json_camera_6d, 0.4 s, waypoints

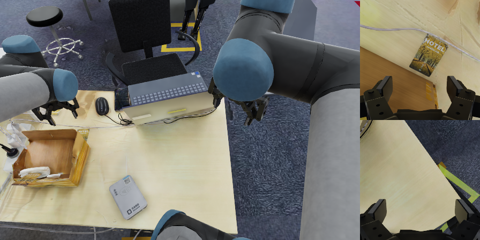R 136 -18 543, 1 59 81, 77 52 -38, 85. L -429 -5 761, 0 68 73, 86 -37 35, 66. Camera 742, -1 -59 -81
{"right": {"position": [0.136, -0.018, 0.543], "rotation": [0.642, -0.625, 0.444, 0.767, 0.516, -0.382], "gripper": 0.085}, "left": {"position": [-0.429, -0.005, 0.761], "rotation": [-0.508, -0.629, 0.588, 0.861, -0.372, 0.347], "gripper": 0.066}}

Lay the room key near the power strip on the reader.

{"right": {"position": [0.136, -0.018, 0.543], "rotation": [0.642, -0.625, 0.444, 0.767, 0.516, -0.382], "gripper": 0.085}, "left": {"position": [-0.454, -0.014, 0.688], "rotation": [-0.965, -0.159, 0.207, 0.261, -0.588, 0.765], "gripper": 0.066}}
